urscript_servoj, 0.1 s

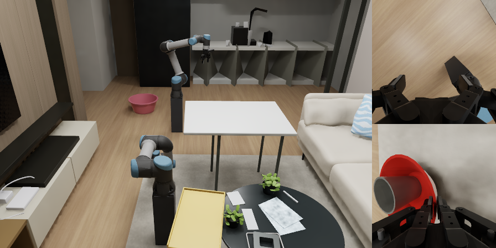R joints -89 8 52 -182 -85 82, -171 -15 -983, -10 54 -84, 16 -82 -54, 7. L joints -204 -113 98 -72 -89 18, 331 857 -190, -3 3 -100, -66 -75 0, 85. Camera 172 -2320 619, -2 89 -45, 100 2 0
servoj([-1.5513, 0.1340, 0.9000, -3.1768, -1.4826, 1.4226]) # right
rq_move(234) # right
servoj([-3.5564, -1.9701, 1.7076, -1.2639, -1.5510, 0.3128]) # left
rq_move(0) # left

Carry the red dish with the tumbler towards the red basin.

servoj([-1.5527, 0.1596, 0.8730, -3.1747, -1.4811, 1.4223]) # right
rq_move(254) # right
